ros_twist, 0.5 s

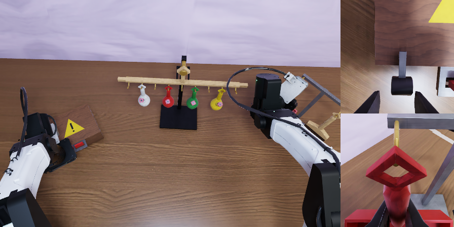R 505 -325 178, 58 -70 -41, -76 -65 3, 14. L 316 393 69, 23 14 -96, 52 -85 0, 36. Camera 66 59 849, 47 -1 -88, 1 -100 2

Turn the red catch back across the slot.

right_twist: {linear: {x: 0.000, y: 0.000, z: -0.001}, angular: {x: 0.00, y: 0.00, z: 0.00}}
right_gripper: {position: 0.000}
left_twist: {linear: {x: -0.011, y: -0.010, z: 0.024}, angular: {x: -0.02, y: 0.02, z: 0.02}}
left_gripper: {position: 0.035}
